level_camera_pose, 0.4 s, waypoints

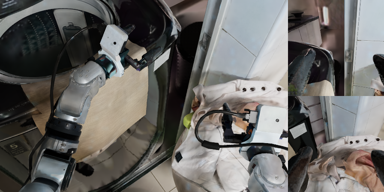R 221 535 301, 5 30 95, 100 6 -7, 76. L -2 487 462, 70 4 71, 71 4 -70, 77. Camera 1176, 0 84 54, 100 0 0
R555634325505530595600506493076 L500622366570504571571504430077

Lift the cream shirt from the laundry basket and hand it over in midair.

R572655312538556574588504452076 L515618330566502575575499434077
